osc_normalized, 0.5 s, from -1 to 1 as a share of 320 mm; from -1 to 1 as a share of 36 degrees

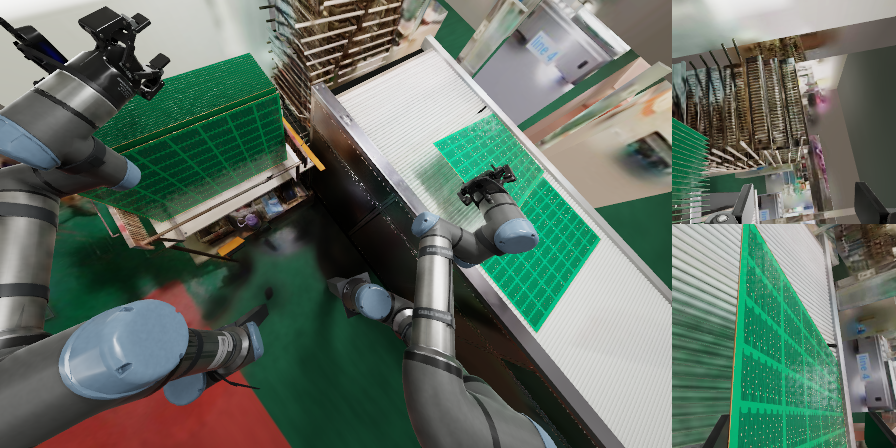R 297 -755 171, 66 -58 -47, 14 -53 84, 88. L 733 55 329, 73 -69 -2, -10 -13 99, 70. Camera 182 -100 674, 18 -23 -96, -32 -93 16

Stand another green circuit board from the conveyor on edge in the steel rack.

[0.003, -0.013, 0.055, -0.094, -0.031, -0.003, -0.99, 0.009, -0.012, 0.002, -0.071, 0.048, 0.064, -0.60]
